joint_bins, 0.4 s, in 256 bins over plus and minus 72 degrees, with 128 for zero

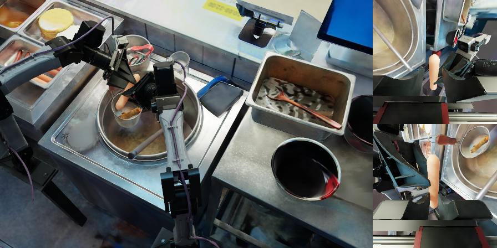R joints 37 102 98 -33 -34 58, 306 38 298, 20 85 -49, 5 -51 -86, 20. L joints -22 98 95 -39 40 -55, 350 58 295, 29 -81 -51, 10 -51 86, 50. Camera -178 -437 1218, 45 24 -86, 47 -88 0

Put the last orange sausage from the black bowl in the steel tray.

128 128 128 128 128 128 0 128 128 127 128 128 128 0
